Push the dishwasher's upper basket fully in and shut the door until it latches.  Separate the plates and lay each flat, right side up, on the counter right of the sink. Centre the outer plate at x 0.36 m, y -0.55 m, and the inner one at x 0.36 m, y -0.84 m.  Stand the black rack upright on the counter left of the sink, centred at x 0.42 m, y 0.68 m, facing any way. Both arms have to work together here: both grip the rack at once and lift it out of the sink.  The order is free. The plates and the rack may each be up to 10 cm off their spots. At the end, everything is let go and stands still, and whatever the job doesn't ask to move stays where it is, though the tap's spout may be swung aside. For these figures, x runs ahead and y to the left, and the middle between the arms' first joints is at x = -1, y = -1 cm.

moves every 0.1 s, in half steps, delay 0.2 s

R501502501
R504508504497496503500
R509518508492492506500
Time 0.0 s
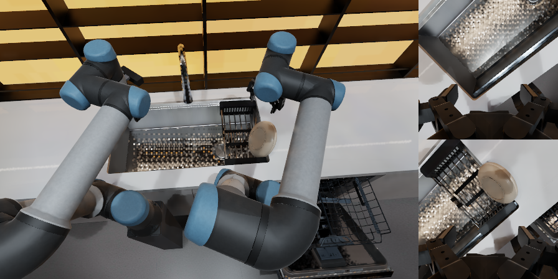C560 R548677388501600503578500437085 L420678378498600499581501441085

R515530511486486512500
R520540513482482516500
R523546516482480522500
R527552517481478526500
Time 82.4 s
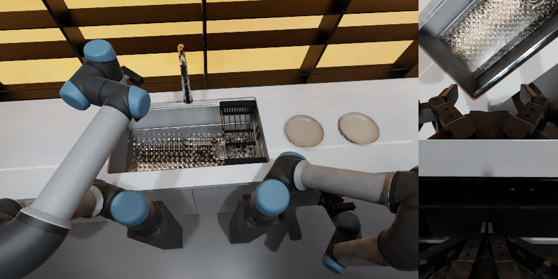C560 R641780337493540591600500508001 L420678378498600499581501441085

R496498510
R495498512
R496500510
R495500509
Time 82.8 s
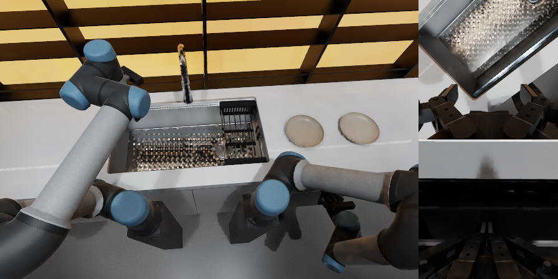C560 R641780338493540591600500508001 L420678378498600499581501441085

R496500507
R496500507
R497500506
R496500504
R497500503
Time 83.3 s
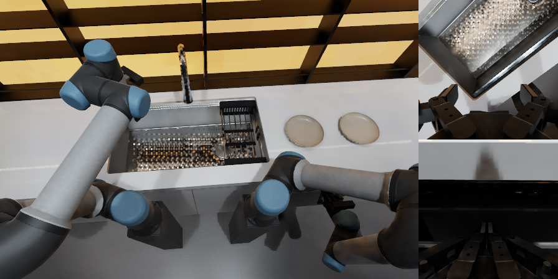C560 R641780338493540591600500508001 L420678378498600499581501441085

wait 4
R500496500
R504480493496500499499
R508456483490498499499
R510430474484498499499
R509412470482498499499
R505398472480498498499
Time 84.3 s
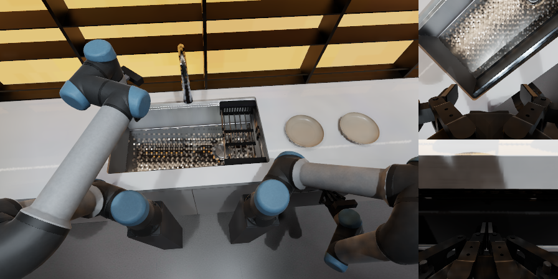C560 R642773336491544589600500509001 L420678378498600499581501441085

R498388473477498498499
R489382476474498498499
R478384482473500497499
R468390487472500495499
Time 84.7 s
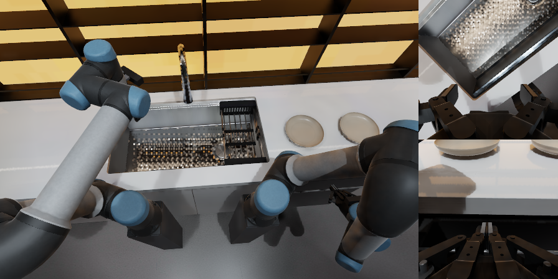C560 R641754332491556582599501510001 L420678378498600499581501441085

R463400493473502497499
R460412496476502497499
R460428501479502496499
R462444503481502496499
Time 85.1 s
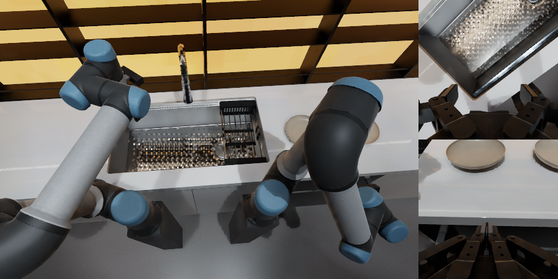C560 R635735330492570571600501510001 L420678378498600499581501441085

R470460502486504498499
R479476502490502499499
R492490500
R497498500
